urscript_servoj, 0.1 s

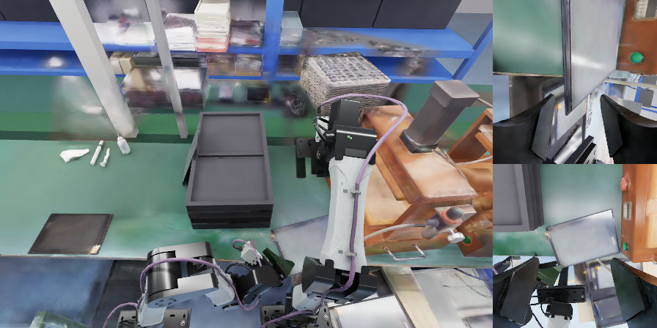R joints -12 86 115 -85 -5 -10, 292 -268 335, 56 -4 -83, -4 -100 2, 87. L joints -77 112 33 48 -30 -91, 147 -197 19, 65 -61 -44, 12 -49 86, 56. Camera -126 -49 865, 66 -3 -75, -4 -100 1
servoj([-0.2151, 1.5085, 2.0094, -1.4807, -0.0825, -0.1678]) # right
rq_move(0) # right
servoj([-1.3502, 1.9503, 0.5757, 0.8359, -0.5297, -1.5852]) # left
rq_move(92) # left

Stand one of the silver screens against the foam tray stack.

servoj([-1.3509, 2.0565, 0.6684, 0.8232, -0.5263, -1.5862]) # left
rq_move(94) # left
